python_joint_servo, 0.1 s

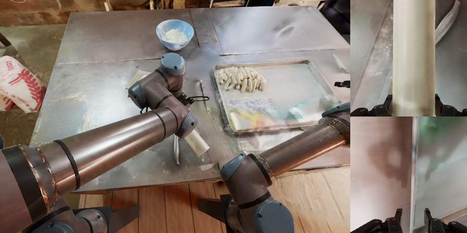R joints 19 -17 22 -87 -46 -67, 586 -1029 65, 64 32 -70, -3 92 39, 37. L joints 39 -71 105 -123 -90 -82, 453 -48 98, 0 0 -100, -52 85 0, 62. Camera 98 -13 756, 45 -7 -89, -8 -100 3
right.servo_j([0.336, -0.298, 0.389, -1.522, -0.797, -1.166])
right.gripper.move(0.037)
left.servo_j([0.673, -1.248, 1.832, -2.149, -1.578, -1.440])
left.gripper.move(0.062)

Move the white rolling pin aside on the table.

right.gripper.move(0.036)
left.servo_j([0.768, -1.442, 2.097, -2.221, -1.579, -1.655])
left.gripper.move(0.023)
